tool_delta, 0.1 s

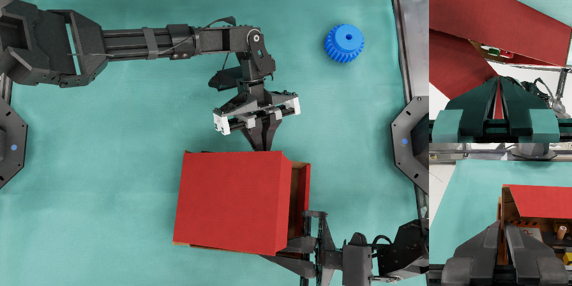R 101 674 -40, -99 13 9, 9 -3 100, 2. L 105 688 135, 17 52 -83, 92 22 32, 0. Camera 786, 2 98 22, 100 -2 0

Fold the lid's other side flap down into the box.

R482500492501503496498 L502507501499500502500
